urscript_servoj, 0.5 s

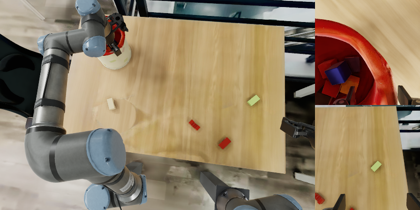R joints -71 -54 -111 -78 82 17, 377 -355 415, 47 1 -88, 1 -100 -1, 87. L joints -74 -115 -79 -76 90 60, 673 354 184, 0 0 -100, -71 -71 0, 64. Camera 266 29 1027, 18 9 -98, 13 -99 -7
servoj([-1.2386, -0.9442, -1.9396, -1.3596, 1.4312, 0.2891]) # right
rq_move(0) # right
servoj([-1.2999, -2.0087, -1.3714, -1.3332, 1.5723, 1.0524]) # left
rq_move(68) # left

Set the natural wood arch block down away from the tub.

servoj([-1.2998, -1.9914, -1.2992, -1.4214, 1.5722, 1.0524]) # left
